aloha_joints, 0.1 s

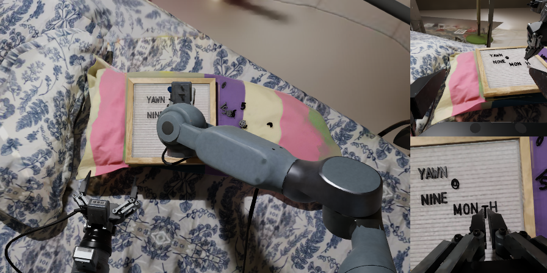R joints -4 86 -60 57 119 -20 59, 586 57 70, 38 0 -93, -1 -100 0, 6. L joints 95 -78 -29 -102 -10 -9 2, 430 217 161, 97 -12 -23, -12 -99 2, 101. Camera 111 12 1365, 32 0 -95, -1 -100 0
[1.664, -1.362, -0.500, -1.783, -0.168, -0.151, 0.040, 1.00, -0.075, 1.504, -1.050, 1.003, 2.080, -0.341, 1.023, 0.06]

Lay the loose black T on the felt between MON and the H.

[1.664, -1.362, -0.500, -1.783, -0.168, -0.151, 0.040, 1.00, -0.077, 1.513, -1.053, 0.984, 2.075, -0.344, 1.010, 0.00]
